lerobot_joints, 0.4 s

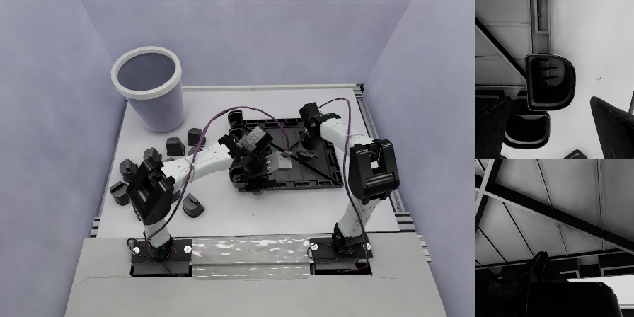R joints 13 104 73 -48 -1 29, 327 -209 62, 17 4 -98, -26 -96 -8, 0. L joints -53 101 80 -43 16 31, 218 -30 129, 3 -51 -86, -100 -4 -1, 86. Camera -169 45 960, 49 0 -87, -2 -100 -1
{"right_j1.pos": 13.5, "right_j2.pos": 104.1, "right_j3.pos": 73.0, "right_j4.pos": -48.0, "right_j5.pos": -0.7, "right_j6.pos": 29.2, "right_grip.pos": 0, "left_j1.pos": -53.2, "left_j2.pos": 101.2, "left_j3.pos": 79.9, "left_j4.pos": -42.9, "left_j5.pos": 16.3, "left_j6.pos": 31.5, "left_grip.pos": 100}

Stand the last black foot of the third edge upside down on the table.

{"right_j1.pos": 13.6, "right_j2.pos": 104.7, "right_j3.pos": 72.0, "right_j4.pos": -48.8, "right_j5.pos": -1.8, "right_j6.pos": 30.6, "right_grip.pos": 0, "left_j1.pos": -52.7, "left_j2.pos": 101.9, "left_j3.pos": 77.7, "left_j4.pos": -39.7, "left_j5.pos": 18.0, "left_j6.pos": 32.3, "left_grip.pos": 100}
